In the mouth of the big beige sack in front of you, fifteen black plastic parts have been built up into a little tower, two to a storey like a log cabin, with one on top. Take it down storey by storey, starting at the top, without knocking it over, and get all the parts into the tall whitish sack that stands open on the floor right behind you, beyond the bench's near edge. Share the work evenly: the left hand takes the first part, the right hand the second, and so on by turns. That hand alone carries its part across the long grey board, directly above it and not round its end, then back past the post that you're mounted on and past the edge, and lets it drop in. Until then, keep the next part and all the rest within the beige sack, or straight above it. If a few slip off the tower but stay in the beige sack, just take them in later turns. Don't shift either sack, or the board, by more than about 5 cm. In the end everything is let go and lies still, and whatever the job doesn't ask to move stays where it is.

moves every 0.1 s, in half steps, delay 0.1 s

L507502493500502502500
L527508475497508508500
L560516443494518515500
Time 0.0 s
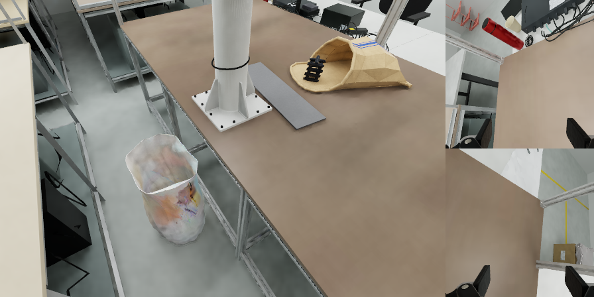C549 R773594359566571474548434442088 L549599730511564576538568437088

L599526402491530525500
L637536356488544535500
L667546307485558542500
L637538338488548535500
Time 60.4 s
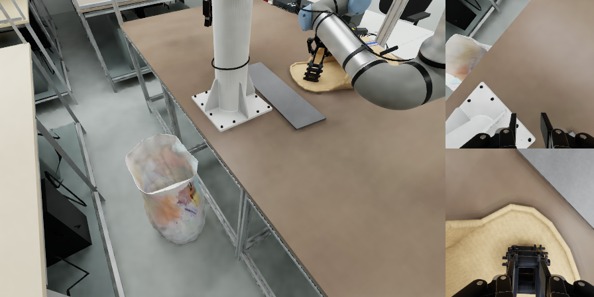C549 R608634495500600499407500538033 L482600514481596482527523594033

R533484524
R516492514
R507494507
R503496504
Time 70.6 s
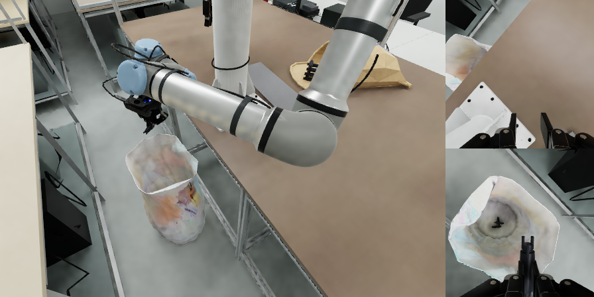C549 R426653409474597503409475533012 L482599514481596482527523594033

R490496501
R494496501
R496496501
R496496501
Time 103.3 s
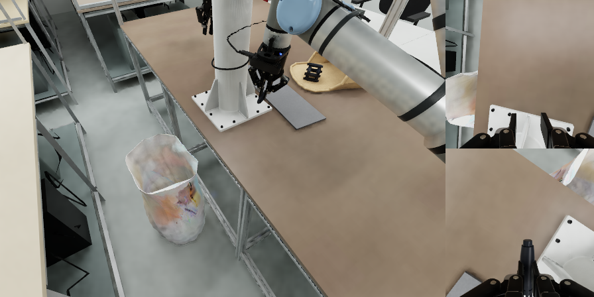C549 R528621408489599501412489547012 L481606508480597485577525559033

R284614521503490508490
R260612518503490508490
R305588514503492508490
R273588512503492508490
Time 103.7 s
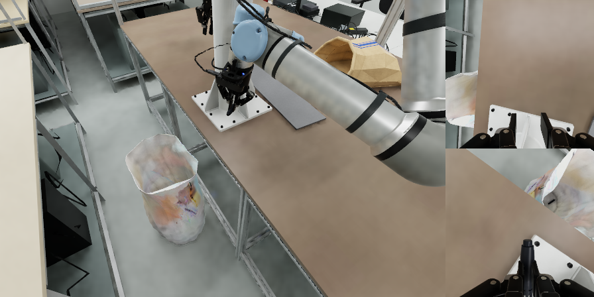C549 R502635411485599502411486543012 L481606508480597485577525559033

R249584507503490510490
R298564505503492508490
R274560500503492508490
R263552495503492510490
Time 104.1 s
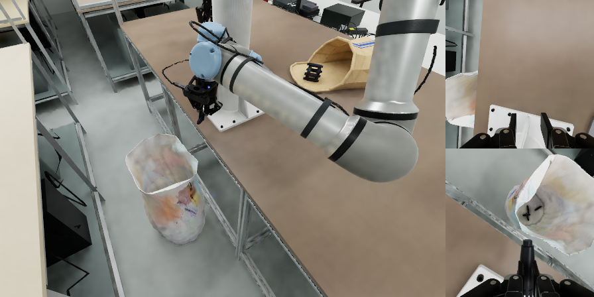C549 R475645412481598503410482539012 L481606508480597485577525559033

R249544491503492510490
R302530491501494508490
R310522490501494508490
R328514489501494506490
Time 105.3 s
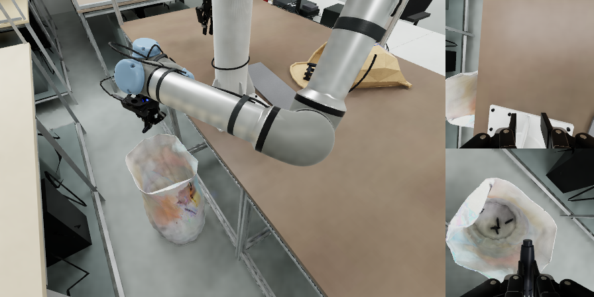C549 R425652409474597503409475533012 L481606508480597485577525559033

hold
hold
hold
R500500500500500500521
R500500500500500500521
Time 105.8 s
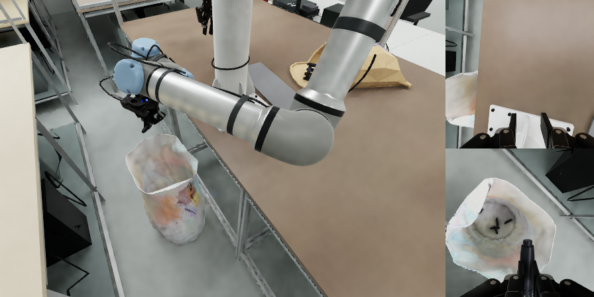C549 R425652409474596503409474533012 L481606508480597485577525559033

R500500500500500500521
R500500500500500500521
R500500500500500500519
hold
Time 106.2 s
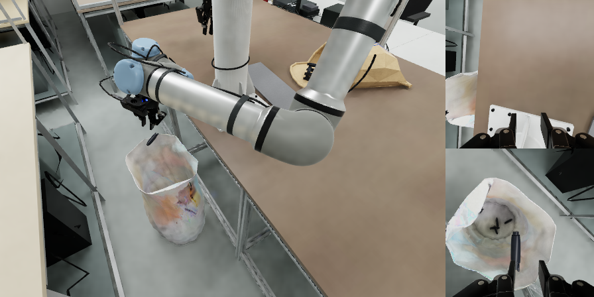C549 R425652409474596503409474533032 L481606508480597485577525559033

hold
hold
hold
hold
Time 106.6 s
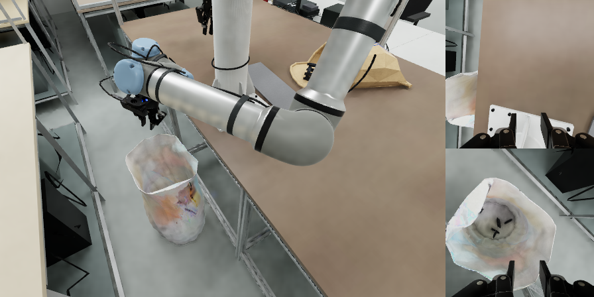C549 R425652409474596503409474533033 L481606508480597485577525559033

hold
R512500501
R542500503500494496500
R588498509503488494500
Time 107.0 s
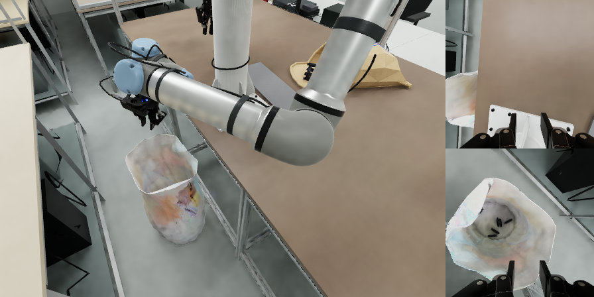C549 R425652409474596503409474533033 L481606508480597485577525559033

R646496512503482490500
R702488515503474488500
R754474516504468486500
R710476510503474488500
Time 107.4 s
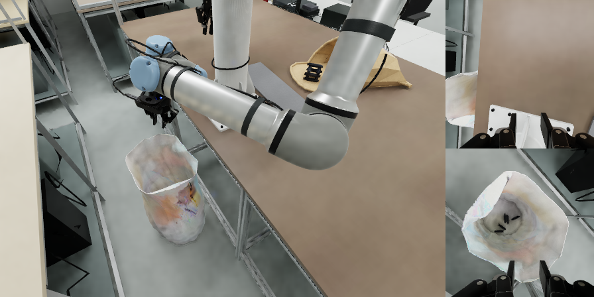C549 R439651411477597502406477527033 L481606508480597485577525559033

R741460506502470486500
R766442501502468486500
R718448499501474488500
R747428493501470488500
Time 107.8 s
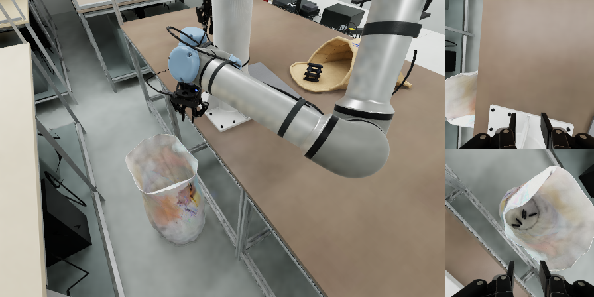C549 R468647412482598501403482514033 L481606508480597485577525559033

R766408487500468486500
R715422487499474490500
R734404481500472488500
R737390473498470488500
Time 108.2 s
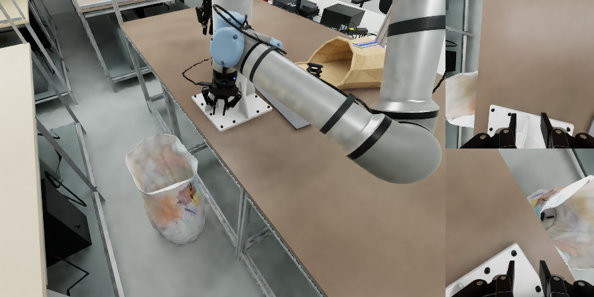C549 R497637411486599499401486502033 L481606508480597485577525559033

R686410477499476490500
R689400473497476492500
R675400471497478492500
R661404472497480494500
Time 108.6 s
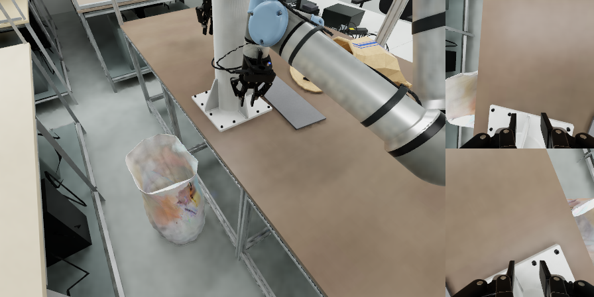C549 R521626409491600497401491492033 L481606508480597485577525559033

R628420474499484494500
R587444481499488496500
R552466488500492498500
R529482494
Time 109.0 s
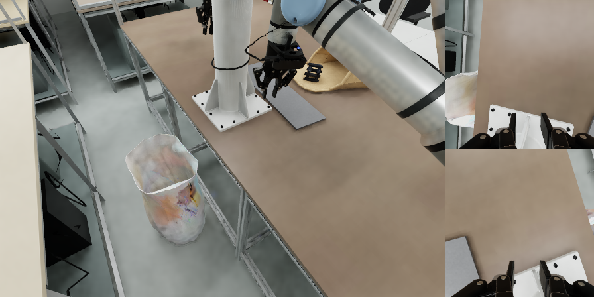C549 R537616406493600496401493485033 L481606508480597485577525559033

R517492496
R508496497
R506498499
hold
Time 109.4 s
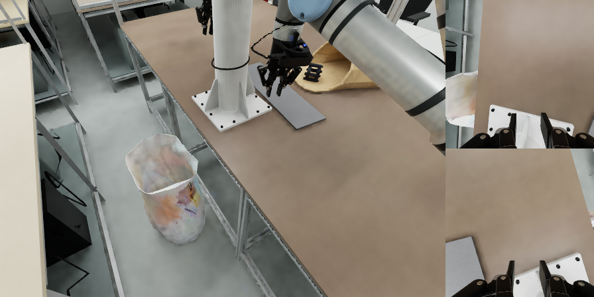C549 R539614405493600496402493483033 L481606508480597485577525559033

hold
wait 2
L504506497502498498500
L517522490502496498500
L541546479504492497500
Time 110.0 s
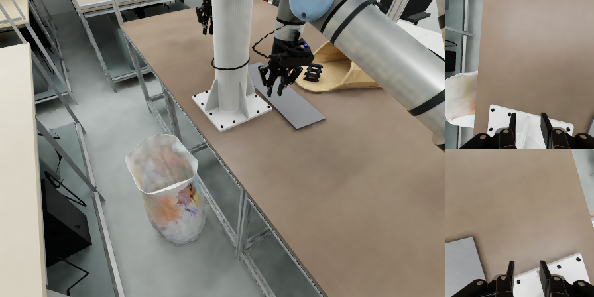C549 R540614405494600496402493483033 L481606508480597485577525559033

L571574465506488497500
L607602453509482495500
L648624444511478493500
L691638439513474492500
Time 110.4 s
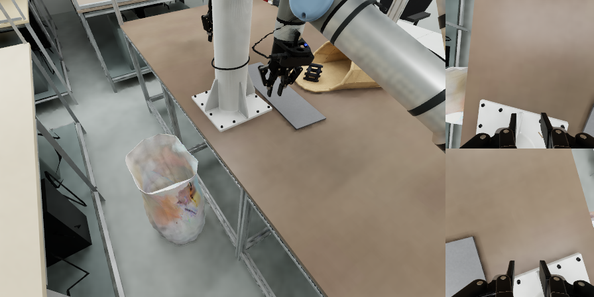C549 R540614405494600496402493483033 L489614504482598487574522563033

L735642441513470492500
L695608456511476493500
L726598464511474491500
L757586476511472491500
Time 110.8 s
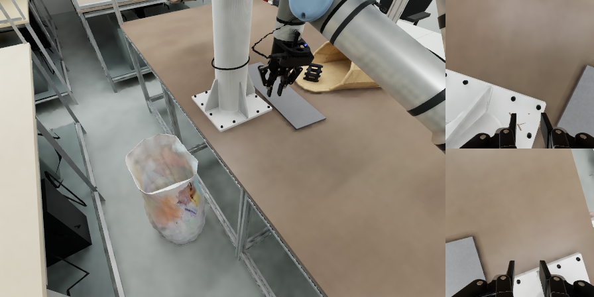C549 R540614405494600496402493483033 L512630497487599490567516572033

L710564484509478493500
L747556493509474491500
L775540506509472491500
L725526508507478493500
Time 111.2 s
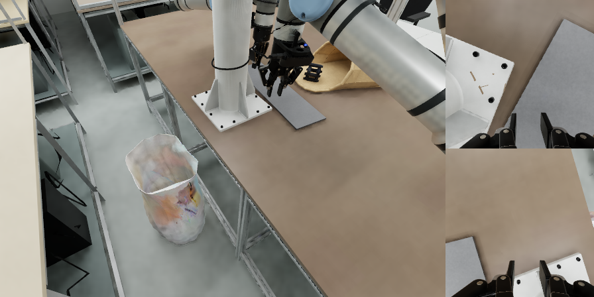C549 R540614405494600496402493483033 L539639495491599494560510579033

L754512520509476493500
L766494531509474491500
L712490529507480493500
L723474538507478493500
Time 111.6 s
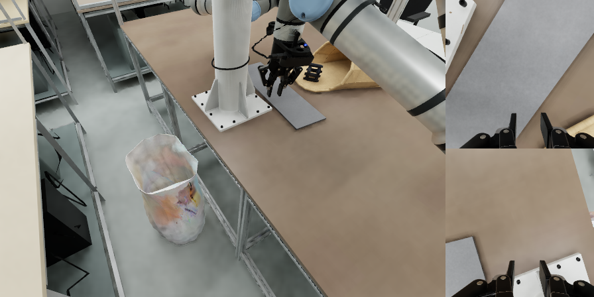C549 R540614405494600496402493483033 L570642497495600497552506586033

L716462543505480493500
L712454549505480493500
L690452548505482493500
L648458539503486494500
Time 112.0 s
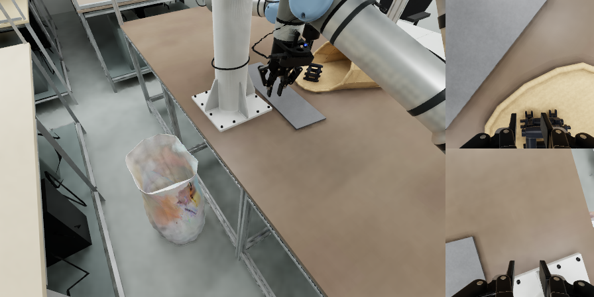C549 R540614405494600496402493483033 L595639502498600499544502590033

L597470526502490496500
L559480515500494498500
L531490508
L516494504
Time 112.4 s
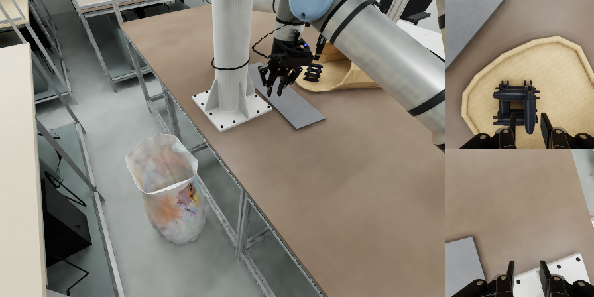C549 R540614405494600496402493483033 L609635506500600500540500592033

L508496501
L504498500
hold
hold
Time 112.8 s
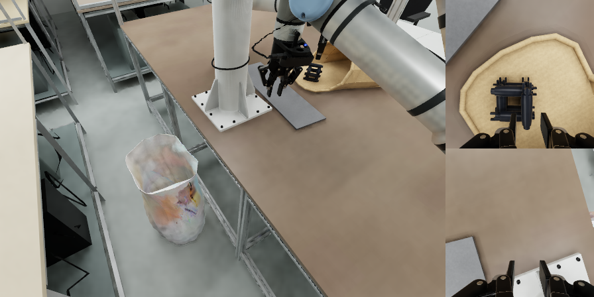C549 R540614405494600496402493483033 L611634506500600500539500592033

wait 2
L500512500
L500524500
L498536500
L498544500
L496540500
